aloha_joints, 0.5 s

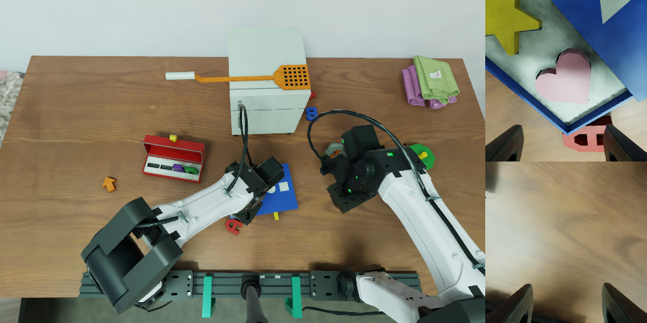R joints 9 79 56 -69 3 -19, 211 -232 128, -1 -7 -100, 46 -89 5, 44. L joints -50 103 63 -54 -4 -15, 200 42 54, 1 10 -99, -56 -82 -9, 54. Camera 67 33 794, 34 -1 -94, 0 -100 1
[-0.875, 1.799, 1.104, -0.944, -0.077, -0.265, 0.59, 0.150, 1.373, 0.984, -1.205, 0.061, -0.338, 0.48]

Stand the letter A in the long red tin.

[-0.670, 1.273, 0.859, -1.154, -0.099, -0.422, 0.59, 0.827, 1.399, 0.904, -0.963, 0.026, -0.060, 0.48]
